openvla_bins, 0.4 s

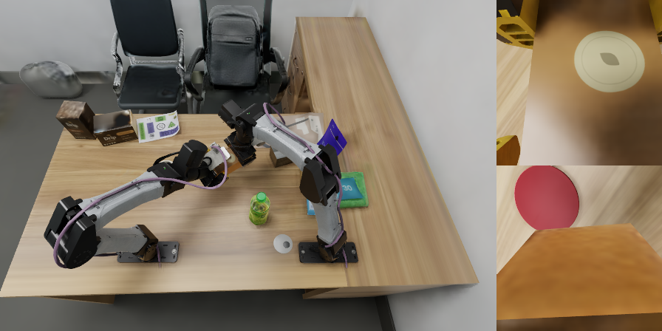R -38 -38 942, -20 38 90, 58 79 -21, 58. L -107 -2 915, 47 -15 87, 59 79 -18, 82. Camera 945, 2 -50 -87

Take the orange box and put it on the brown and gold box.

128 128 128 128 128 128 143 128 128 128 128 129 128 175
